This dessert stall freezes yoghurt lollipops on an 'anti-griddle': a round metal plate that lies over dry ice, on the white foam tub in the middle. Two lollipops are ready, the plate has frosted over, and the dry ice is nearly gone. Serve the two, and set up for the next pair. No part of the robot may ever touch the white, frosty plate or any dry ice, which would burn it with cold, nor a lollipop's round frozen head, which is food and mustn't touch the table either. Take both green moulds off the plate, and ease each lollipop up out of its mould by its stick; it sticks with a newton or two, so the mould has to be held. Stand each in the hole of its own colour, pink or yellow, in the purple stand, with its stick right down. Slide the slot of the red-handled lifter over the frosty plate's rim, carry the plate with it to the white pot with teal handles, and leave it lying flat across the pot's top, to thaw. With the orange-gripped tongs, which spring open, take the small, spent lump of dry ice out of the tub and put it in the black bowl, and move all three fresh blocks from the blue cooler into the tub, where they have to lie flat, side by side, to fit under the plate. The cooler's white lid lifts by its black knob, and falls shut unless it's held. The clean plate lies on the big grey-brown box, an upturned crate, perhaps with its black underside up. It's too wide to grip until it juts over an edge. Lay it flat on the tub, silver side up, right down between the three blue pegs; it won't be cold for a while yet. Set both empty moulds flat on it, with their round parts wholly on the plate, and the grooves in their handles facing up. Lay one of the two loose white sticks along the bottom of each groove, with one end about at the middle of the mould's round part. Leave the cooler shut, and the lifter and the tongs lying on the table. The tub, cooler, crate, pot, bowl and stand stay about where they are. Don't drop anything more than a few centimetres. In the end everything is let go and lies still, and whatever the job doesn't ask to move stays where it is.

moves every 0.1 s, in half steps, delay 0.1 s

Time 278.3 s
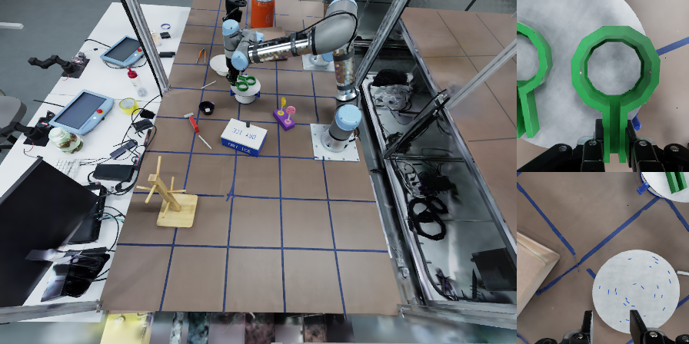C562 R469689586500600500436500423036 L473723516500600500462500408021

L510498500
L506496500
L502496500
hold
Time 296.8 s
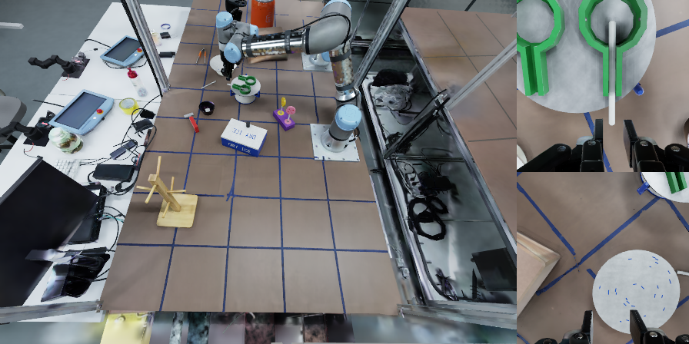C562 R469689586500600500436501423036 L466717520500600500465500406022

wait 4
L494504502500498500500
L478506507500490500500
L456512515500478500500
L429518526500464500500
L403528535500448500500
L381538544500436500500
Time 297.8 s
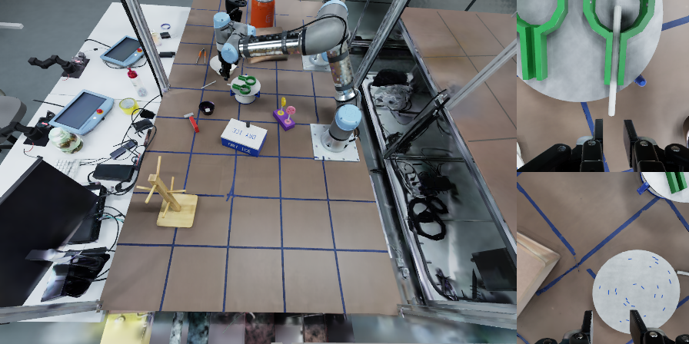C562 R469689586500600500436501423036 L461719522500600500472500404022

L368548550500424500500
L360560553500416500500
L358570555500410500500
L364580554500408500500
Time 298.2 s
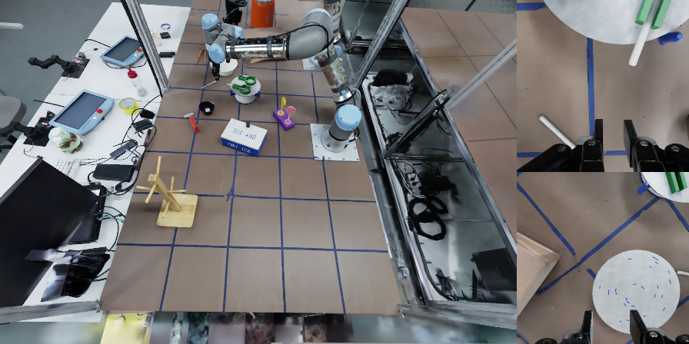C562 R469689586500600500436501423036 L446724527500600500502500400022

L374586552500410500500
L385590548500412500500
L401588541500420500500
L419582535500428500500
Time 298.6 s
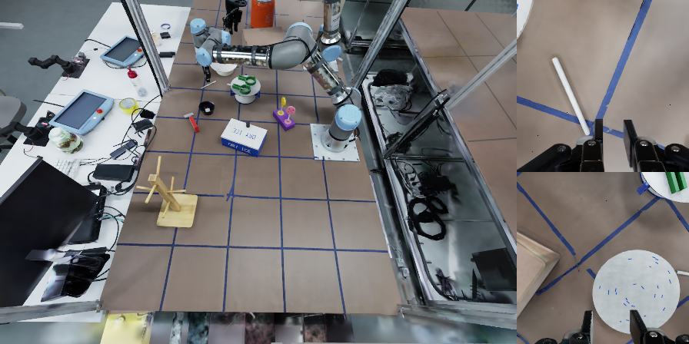C562 R469689586500600500436501423036 L430734533500600500539500408022

L437570528500440500500
L457552519500456500500
L474534513500472500500
L486520508500484500500
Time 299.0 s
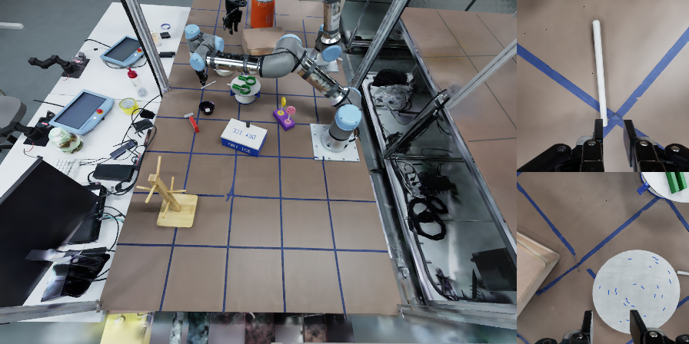C562 R469689586500600500436501423036 L421742537500600500561500421022

L494510504500492500500
L496506504
L498502502
hold
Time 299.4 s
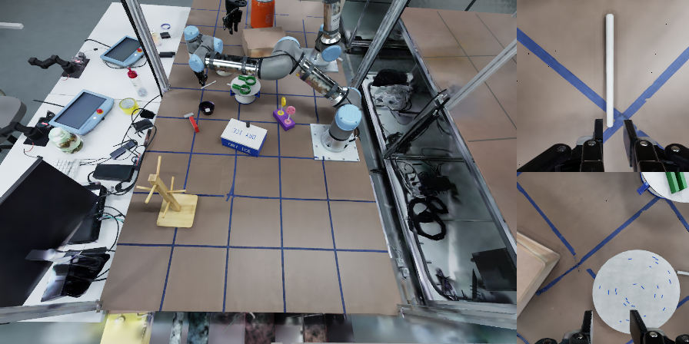C562 R469689586500600500436501423036 L420744537500600500565500424022

hold
hold
hold
L500500500500500498524
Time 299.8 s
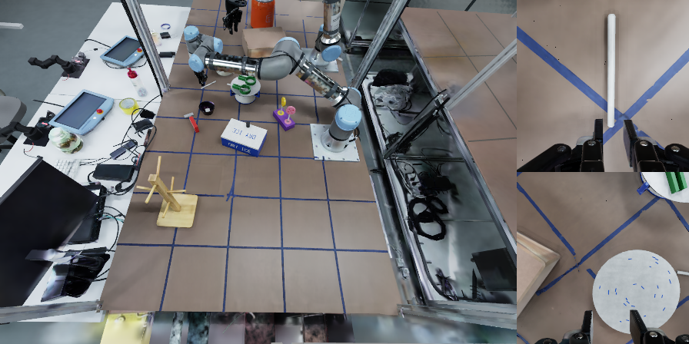C562 R469689586500600500436501423036 L420744538500600500565500424022

L500502500500500500524
L502508502500500500524
L504514506500500500524
L504524506500500500515
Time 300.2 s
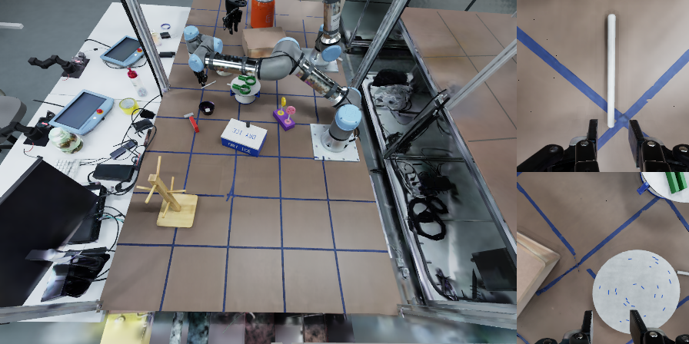C562 R469689586500600500436501423036 L420745538500600500565500424039

L502532504
L502534502
L500534500
L500530500
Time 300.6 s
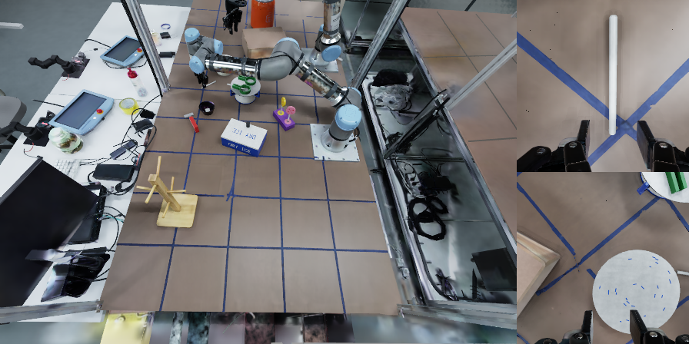C562 R469689586500600500436501423036 L420748538500600500565500424046

L500528500
L500520500
L500514500
L502508500500500500460
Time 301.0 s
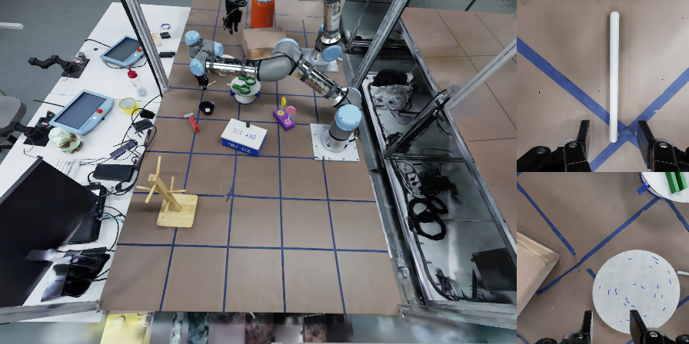C562 R469689586500600500436501423036 L420751538500600500565500424046

L502504500500500500460
L502502500500500500460
hold
L500498500500500500464
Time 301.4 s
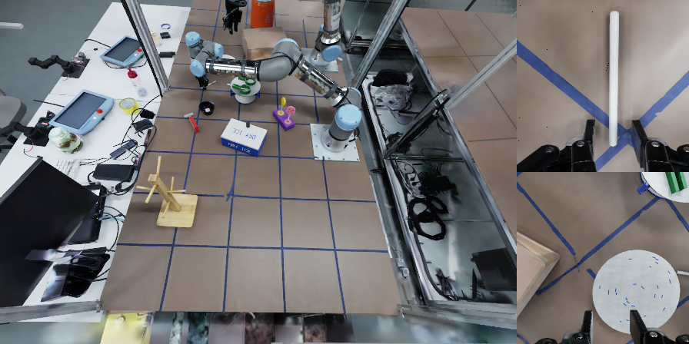C562 R469689586500600500436501423036 L421752538500600500565500424029

L500498500500500500479
L500486500500500500493
L500474500500500500494
L500462500500500500494
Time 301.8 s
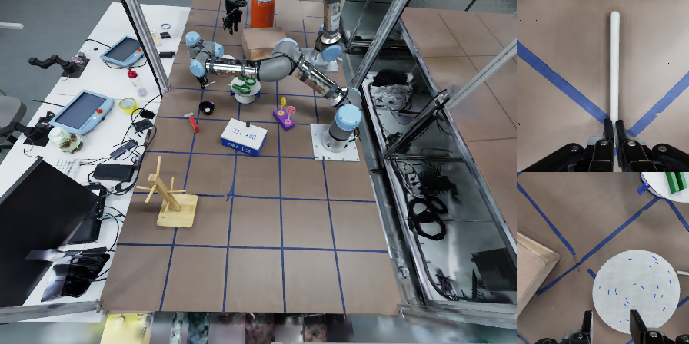C562 R469689586500600500436501423036 L421752538500600500565500424006

L498450500
L498444500
L498442500
L498442500
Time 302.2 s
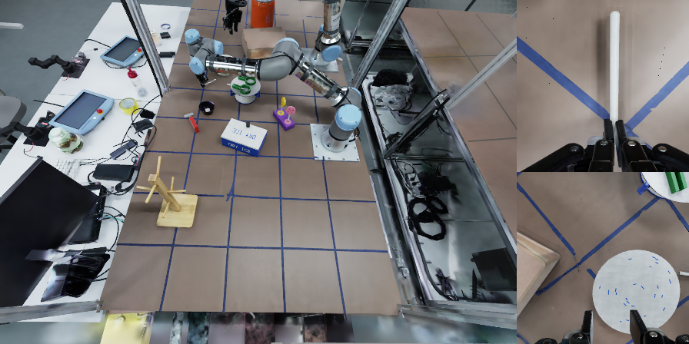C562 R469689586500600500436501423036 L421748538501600500565500424006

L498452500
L498452500
L498450500
L498448500
